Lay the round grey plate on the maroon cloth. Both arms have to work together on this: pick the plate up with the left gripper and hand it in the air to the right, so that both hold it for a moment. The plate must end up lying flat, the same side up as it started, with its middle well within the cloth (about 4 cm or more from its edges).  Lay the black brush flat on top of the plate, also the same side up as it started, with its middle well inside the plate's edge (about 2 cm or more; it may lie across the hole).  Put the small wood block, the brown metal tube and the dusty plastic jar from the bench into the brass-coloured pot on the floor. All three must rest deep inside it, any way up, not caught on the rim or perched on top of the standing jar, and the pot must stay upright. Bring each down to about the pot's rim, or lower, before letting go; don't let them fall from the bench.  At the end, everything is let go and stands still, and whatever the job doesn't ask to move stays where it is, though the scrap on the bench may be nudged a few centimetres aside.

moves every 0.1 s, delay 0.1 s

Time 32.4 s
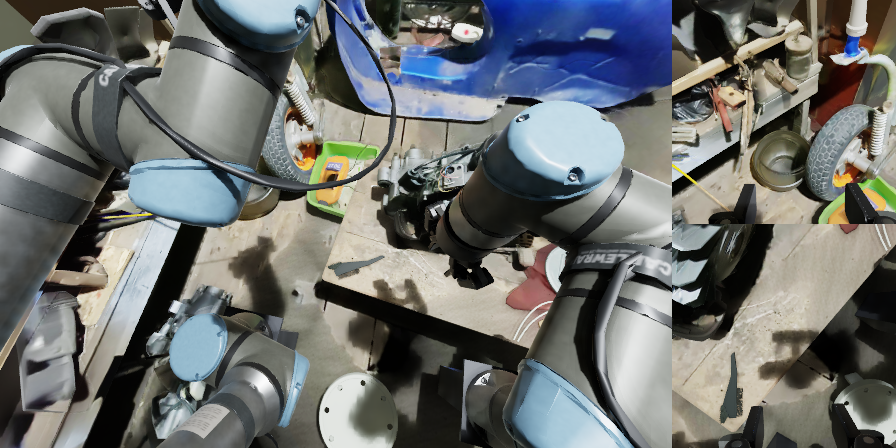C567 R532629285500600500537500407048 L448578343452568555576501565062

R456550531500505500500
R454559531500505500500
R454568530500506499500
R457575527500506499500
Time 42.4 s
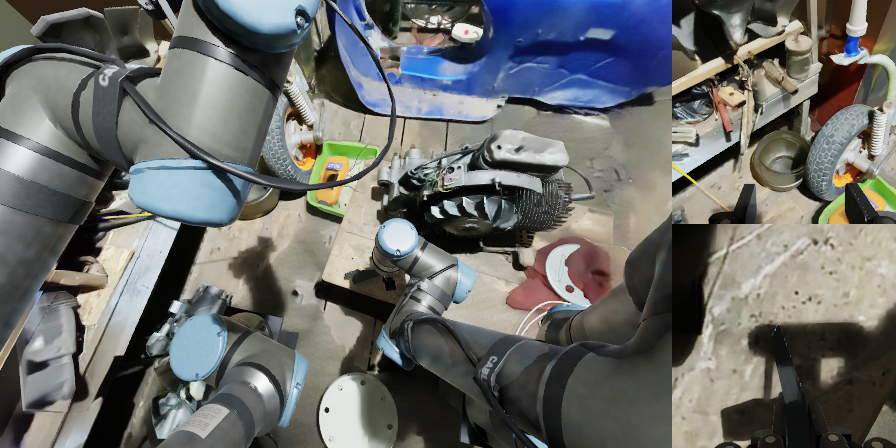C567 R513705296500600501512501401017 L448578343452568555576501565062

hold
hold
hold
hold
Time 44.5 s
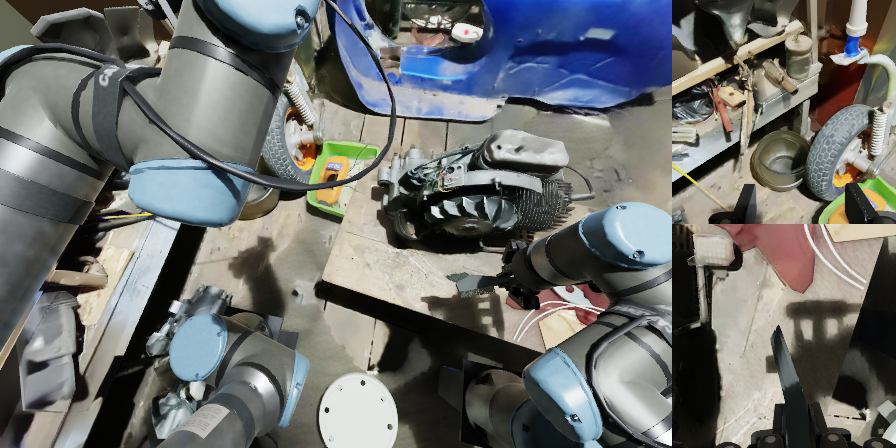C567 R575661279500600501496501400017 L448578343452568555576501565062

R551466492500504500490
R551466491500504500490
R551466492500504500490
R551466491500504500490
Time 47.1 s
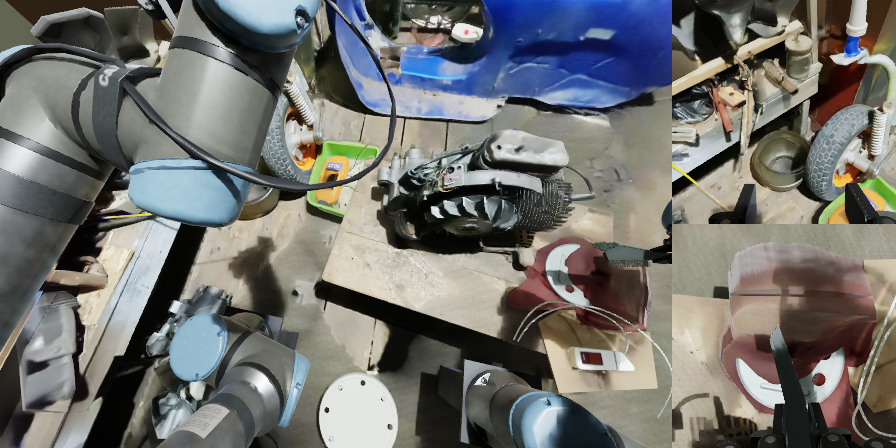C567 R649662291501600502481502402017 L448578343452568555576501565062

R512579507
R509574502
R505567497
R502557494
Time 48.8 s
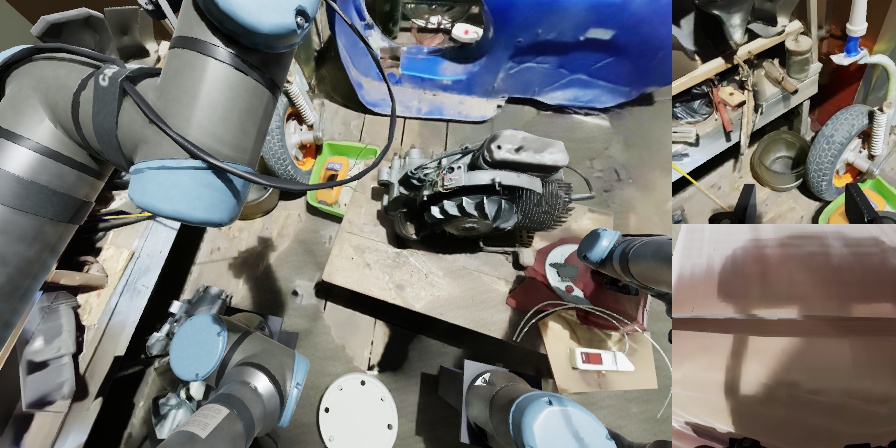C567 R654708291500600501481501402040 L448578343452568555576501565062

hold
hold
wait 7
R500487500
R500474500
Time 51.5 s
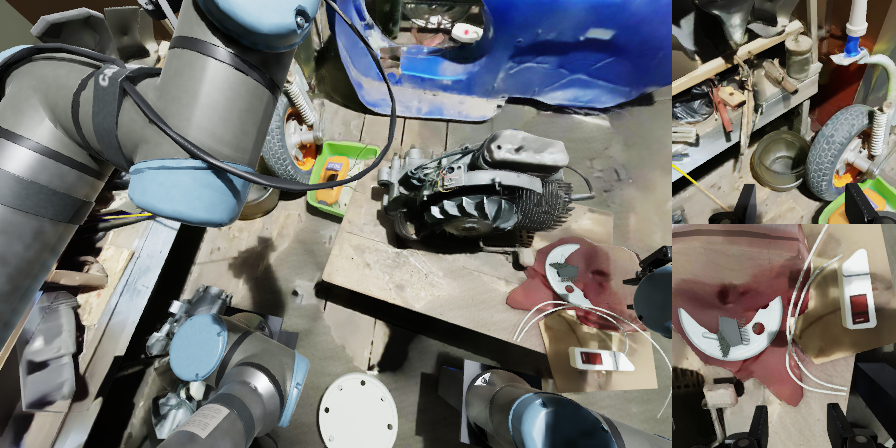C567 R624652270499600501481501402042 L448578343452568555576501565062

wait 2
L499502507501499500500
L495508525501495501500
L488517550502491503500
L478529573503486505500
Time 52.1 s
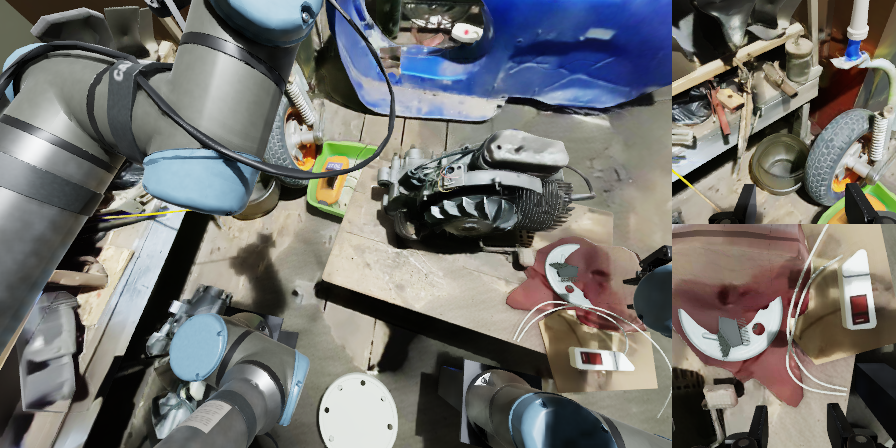C567 R624652270500600501481501402042 L447580348450567554573500568062

L465541588505483506500
L452554595505480506500
L439566593505479507500
L430576583505478508500
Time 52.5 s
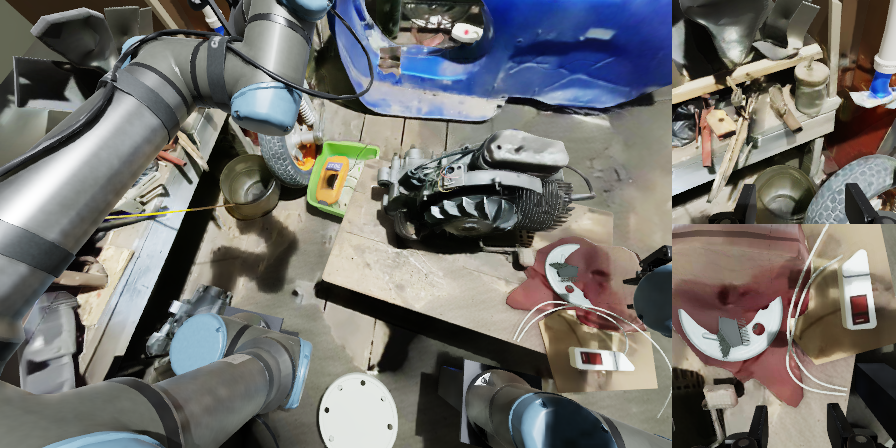C567 R624652270500600501481501402042 L433596380434560545557501582062

L424581568505479508500
L425580552504481508500
L432573536503484506500
L446559522502487505500
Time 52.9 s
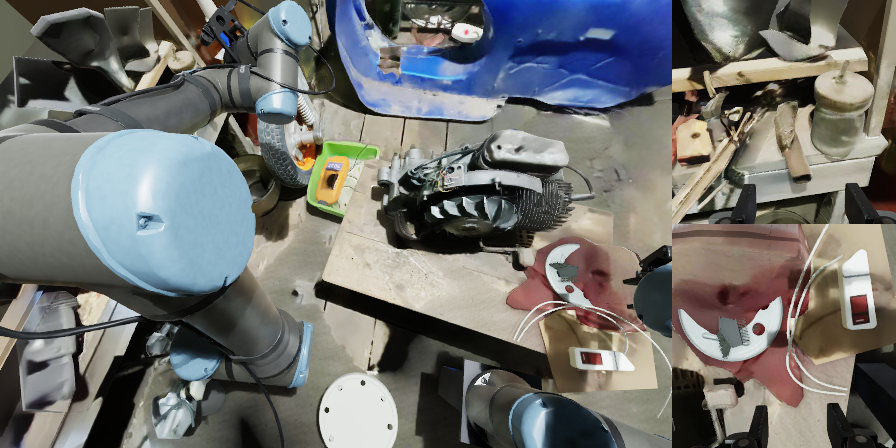C567 R624652270500600501481501402042 L406624404419550529534500594062

L465538511501492503500
L484516504500497502500
L496504501
hold
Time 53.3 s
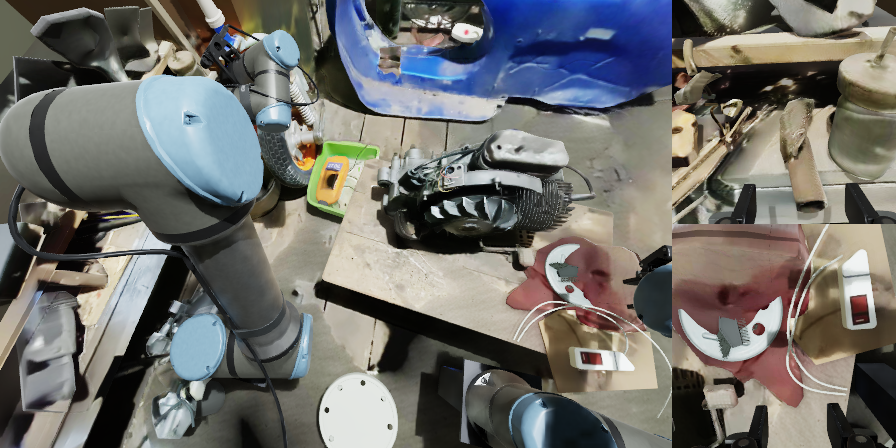C567 R624652270500600501481501402042 L394637408414547522525500597062

hold
hold
L495504501500499500484
L490507502500499500484
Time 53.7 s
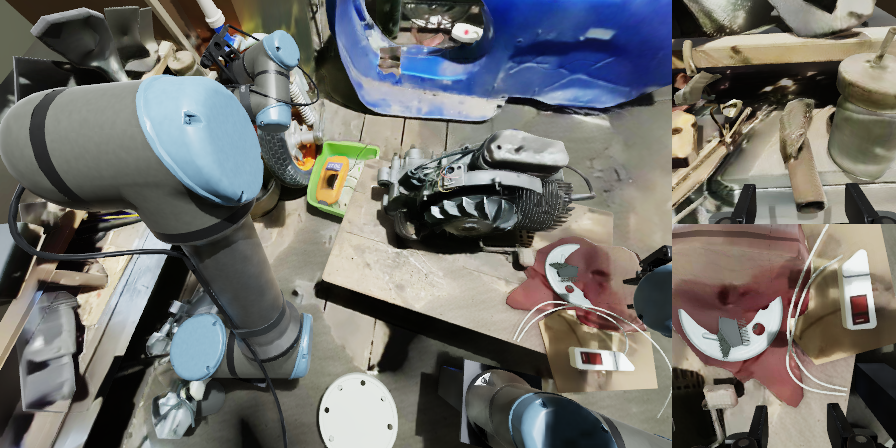C567 R624652270500600501481501402042 L394637408414547522525500597061

L487508503501499500486
L488507504
L488507503
L489507503
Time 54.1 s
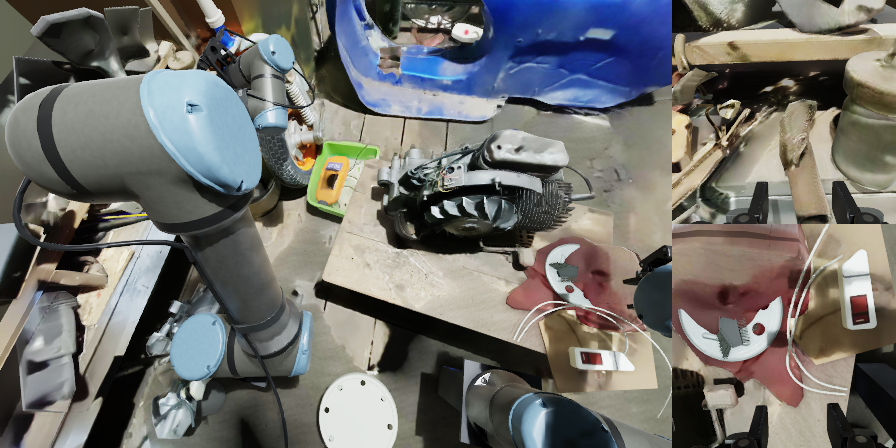C567 R624652270500600501481501402042 L390640409414547522524499597046

L490506502
L492506502
L492505502
L493505502
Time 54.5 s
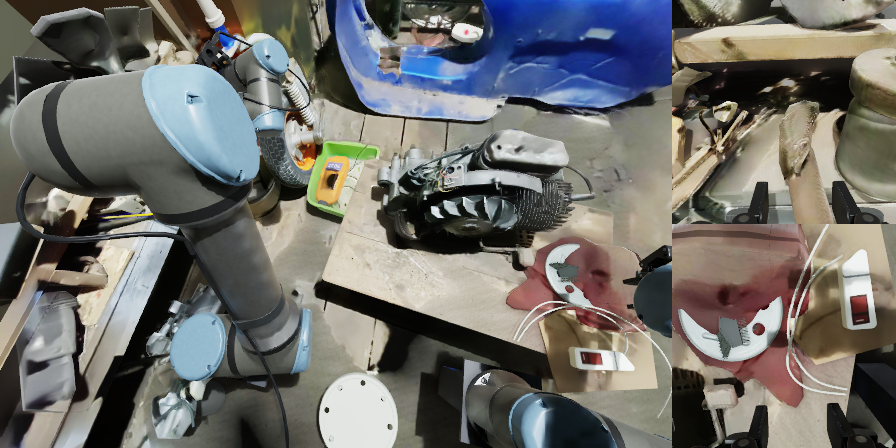C567 R624652270500600501481501402042 L387642410414547522524499597046

L494504501
L494503501
L495503501
L495504501
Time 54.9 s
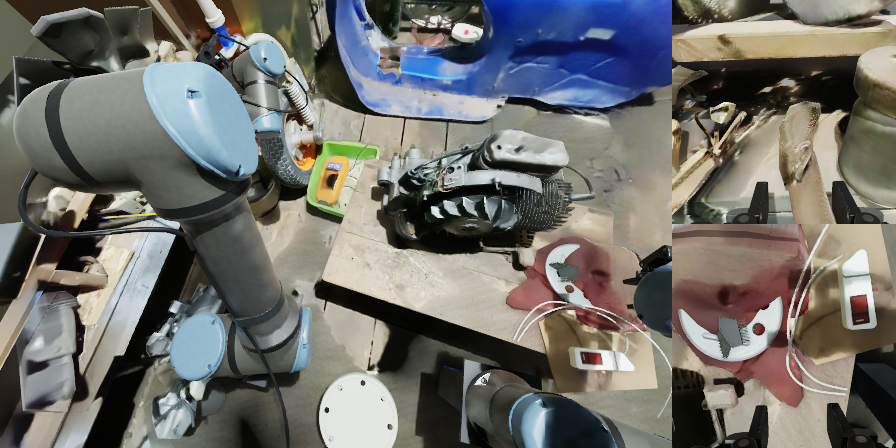C567 R624652270500600501481501402042 L384643410414547522524499597046

L496503501
L496503501
L497503501
L497503501
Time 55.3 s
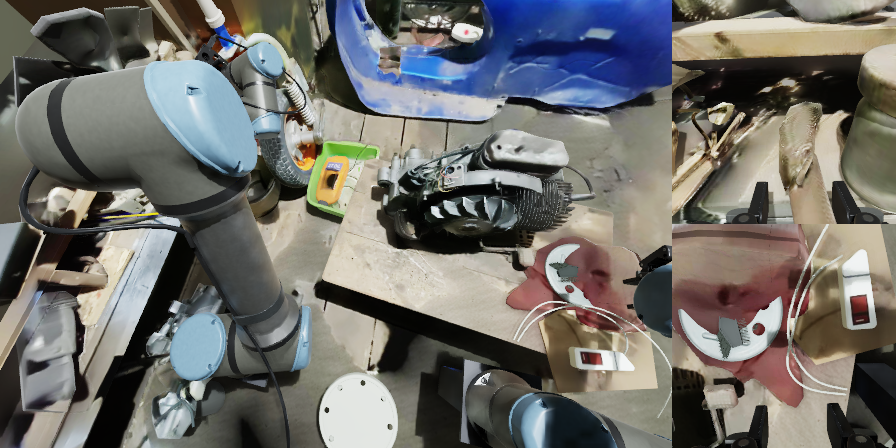C567 R624652270500600501481501402042 L383644411414547522524499597046

L497502501
L497501501
L498501501
L498501501
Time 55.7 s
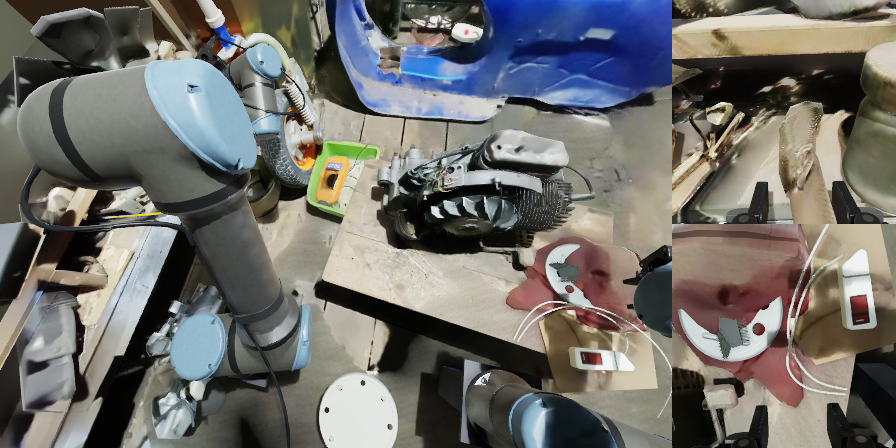C567 R624652270500600501481501402042 L382644411414547521524499597046

L498501501
L497501501
L497501501
L497502501
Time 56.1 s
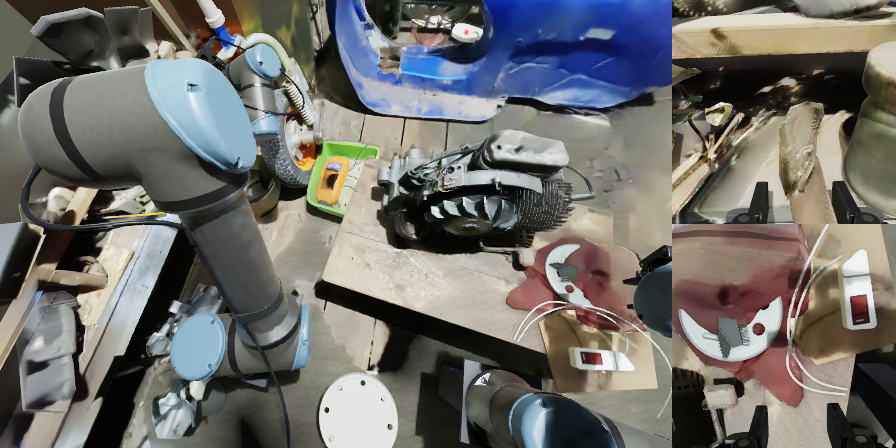C567 R624652270500600501481501402042 L381645411414547521524499597046

L498502501
L498502502
L498501501
L498500501
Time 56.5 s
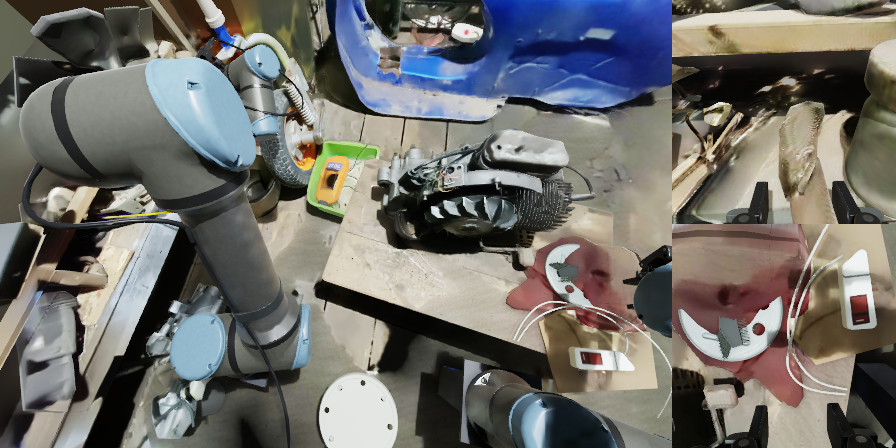C567 R624652270500600501481501402042 L380646411414547521524499597046

hold
hold
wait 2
L500500500500500500460
L500500500500500500460
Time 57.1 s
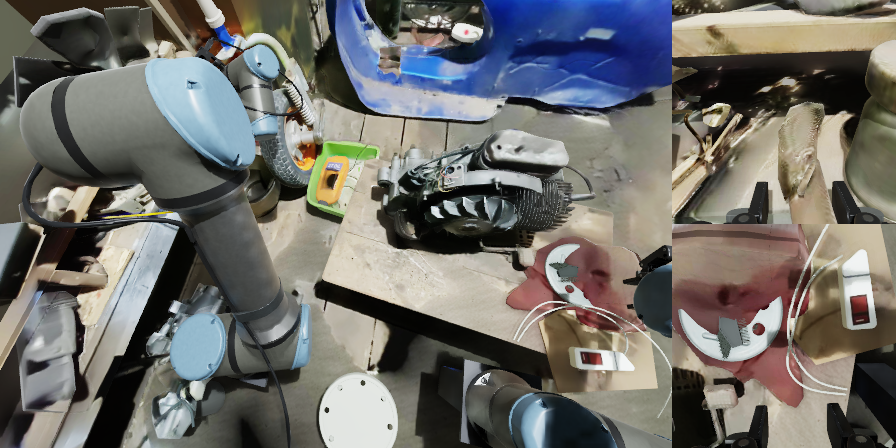C567 R624652270500600501481501402042 L380646411414547521524499597045

L500500500500500500460
L500500500500500500472
L500500500500500500477
L500500500500500500477
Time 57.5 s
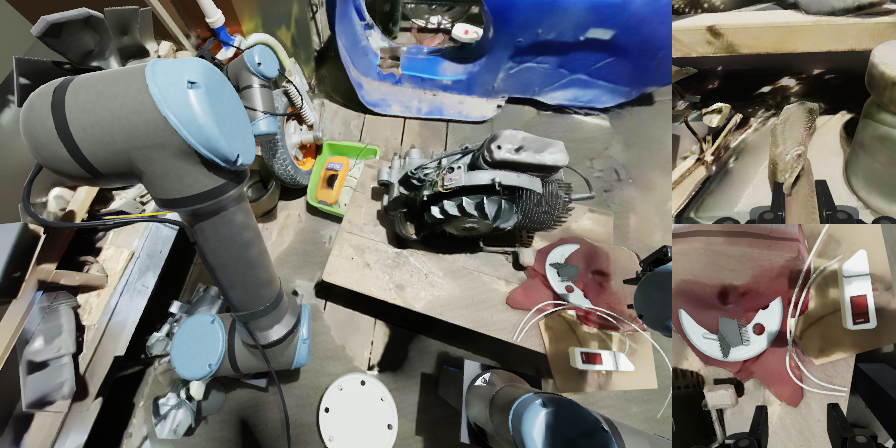C567 R624652270500600501481501402042 L380646411414547521524499597023

L503496500500500500477
L506492500
L513486499
L519483499
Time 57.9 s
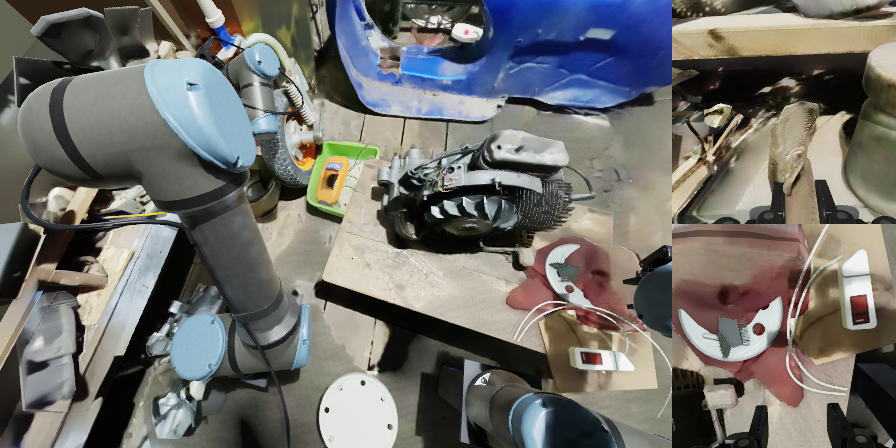C567 R624652270500600501481501402042 L381644411414547521524500597023

L524482498
L525483498
L516488498
L507494500
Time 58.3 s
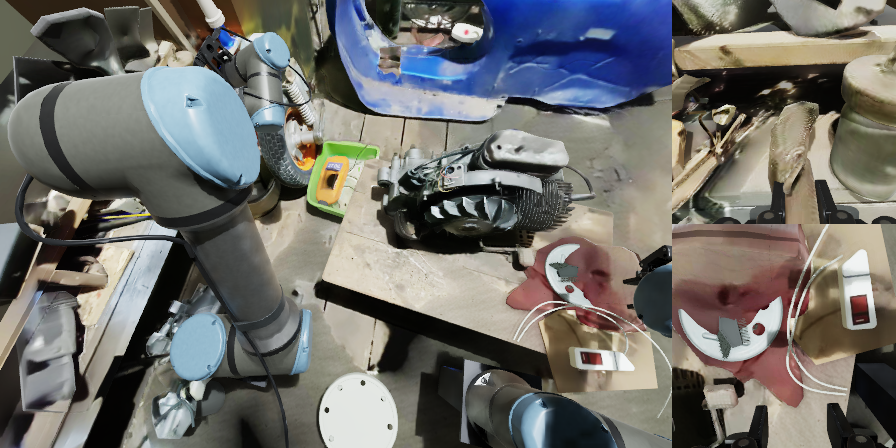C567 R624652270500600501481501402042 L389639410414547521524500597023

hold
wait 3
L504498494499501499490
L513496480498505497490
L526495458496511493490
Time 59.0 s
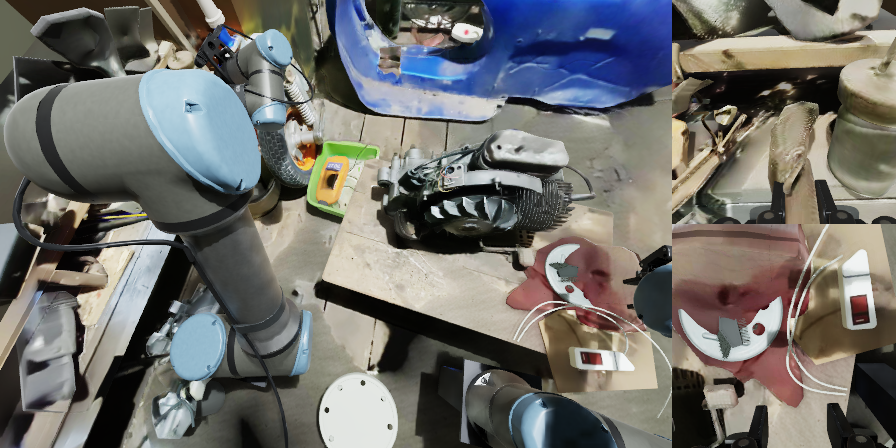C567 R624652270500600501481501402042 L391638409415548522525500597023

L537496438495516491490
L544500422495519489490
L548507414495521489490
L547514412495522489490
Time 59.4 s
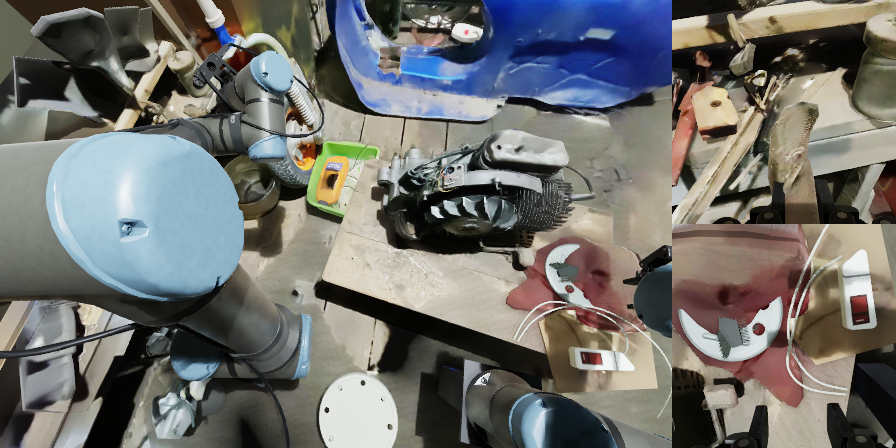C567 R624652270500600501481501402042 L404637386427559534544502590023

L542518420496520491490
L533519434497517494490
L522514458498511496490
L510507481499505498490
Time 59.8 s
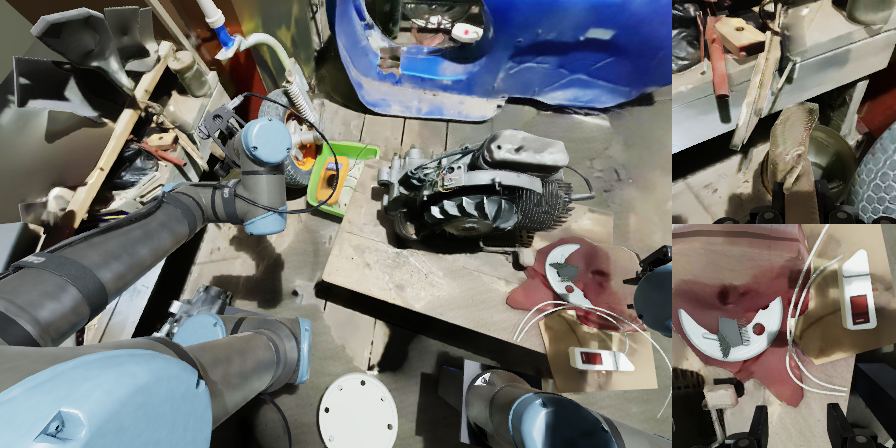C567 R624652270500600501481501402042 L418643359443567547564500577023

L503502496
L500501499
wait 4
L499502502
L497507510499499499490
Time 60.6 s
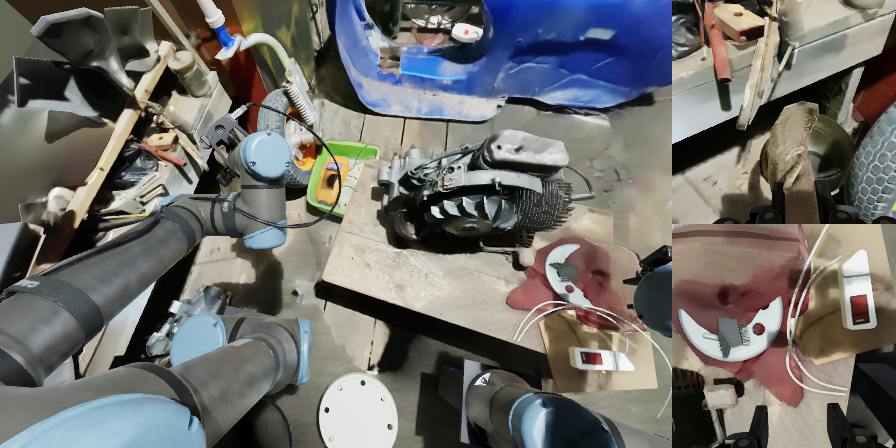C567 R624652270500600501481501402042 L420644356445568548566500575023

L493516520498497498490
L489525531497495497490
L485535539497494496490
L480545545496494495490
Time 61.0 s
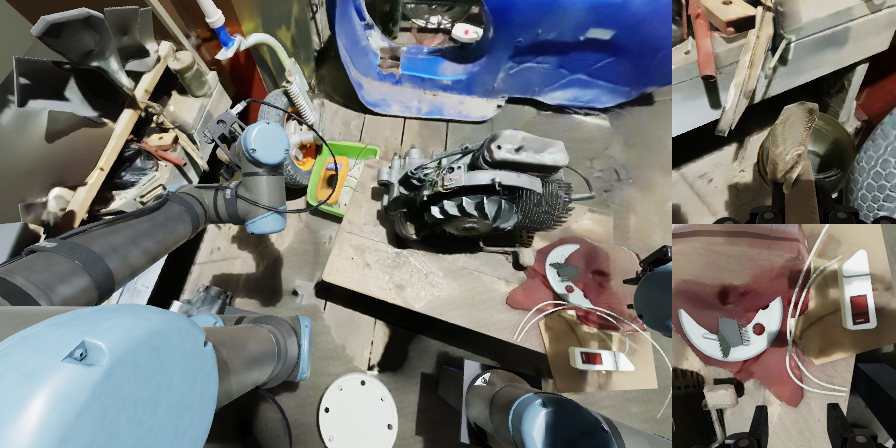C567 R624652270500600501481501402042 L417651364445571544563500578023

L475556548496493494490
L470568548496492493490
L467578545496491493490
L464587540495490492490
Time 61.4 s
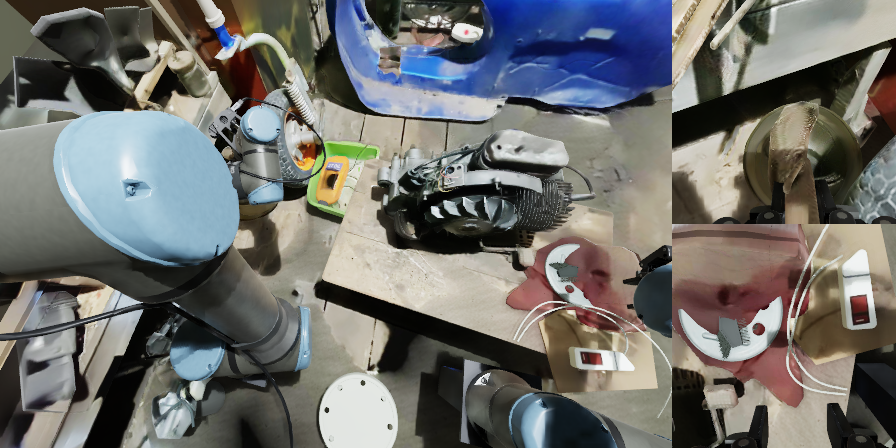C567 R624652270500600501481501402042 L408672381447577536555499583023

L463592533495490492490
L463595525496490492490
L465595516496491493490
L469590509496492494490
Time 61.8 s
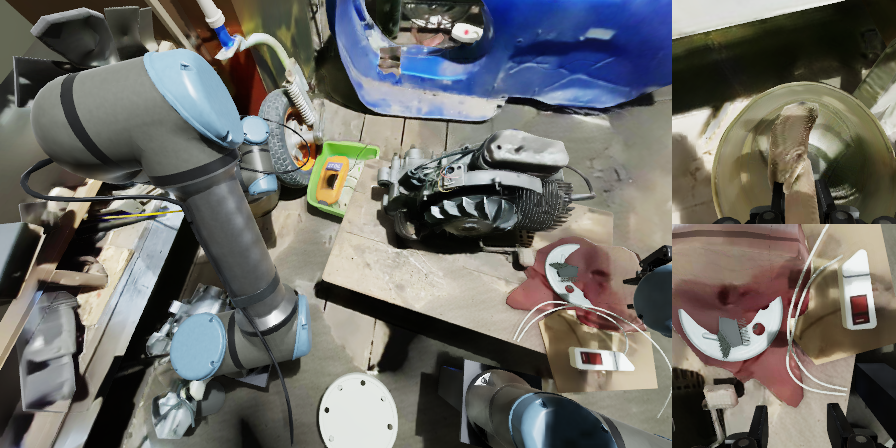C567 R624652270500600501481501402042 L394706392452584525545499590023

L473581503497493494490
L479569499498493495490
L484553496499495496490
L491533497499497498490
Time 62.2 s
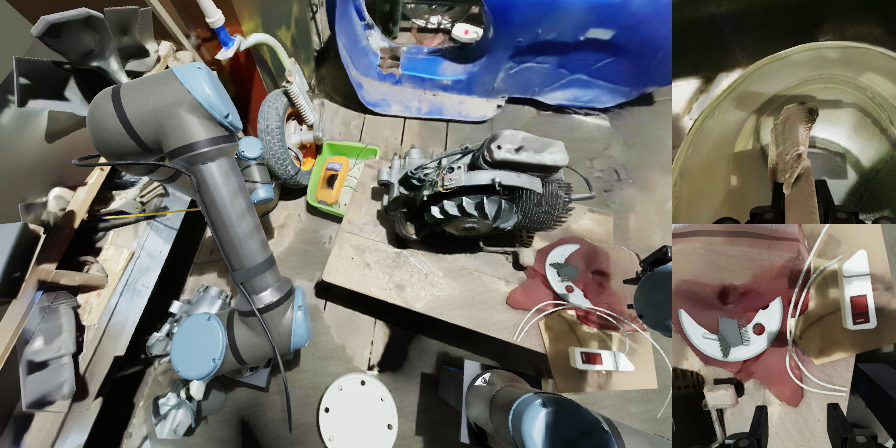C567 R624652270500600501481501402042 L385734394456588517536500593023

L496515498
L499504500
hold
hold
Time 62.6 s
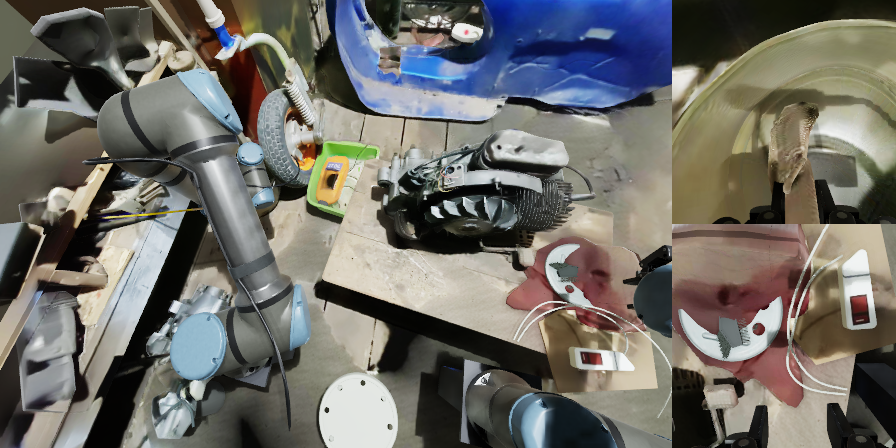C567 R624652270500600501481501402042 L383740393457589516535500594023

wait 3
L500500500500500500524
L500500500500500500524
L500500500500500500524
L500500500500500500515
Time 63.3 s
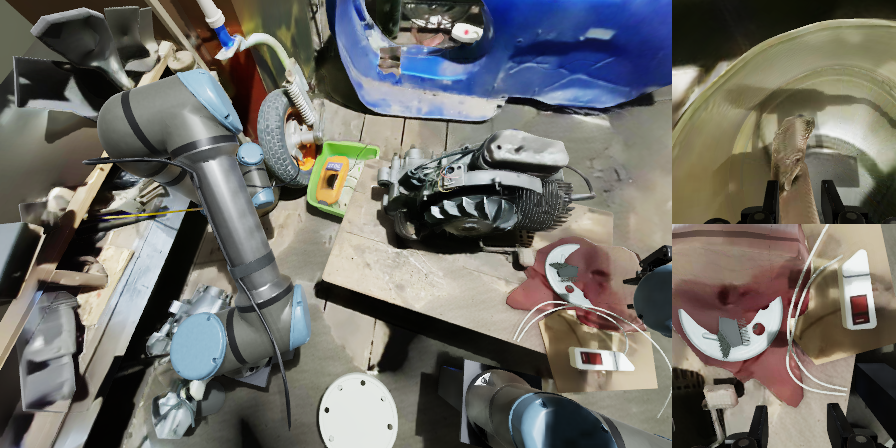C567 R624652270500600501481501402042 L383740393457589516535500594037

L503490499
L505480499500501501500
L510463499501502502500
L513453500501502503500
